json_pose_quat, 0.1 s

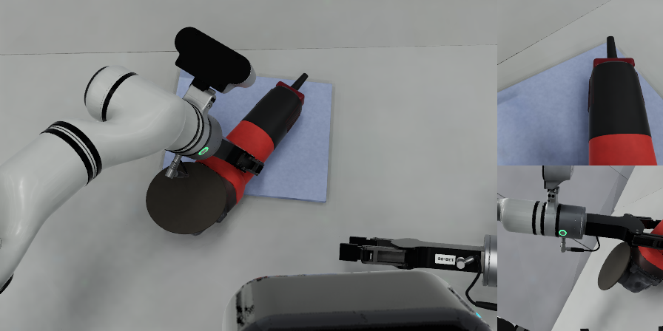R 307 -80 158, 22 95 -22, 48 -30 -82, 63. L 486 55 79, 36 -30 -89, -63 -78 1, 60. Camera -22 52 922, 50 -1 -87, -3 -100 0
{"right": {"position": [0.307, -0.080, 0.158], "rotation": [0.577, -0.769, -0.133, -0.241], "gripper": 0.063}, "left": {"position": [0.486, 0.055, 0.079], "rotation": [0.083, 0.916, -0.321, 0.224], "gripper": 0.060}}

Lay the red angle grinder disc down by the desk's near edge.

{"left": {"position": [0.486, 0.056, 0.080], "rotation": [0.084, 0.916, -0.321, 0.226], "gripper": 0.019}}
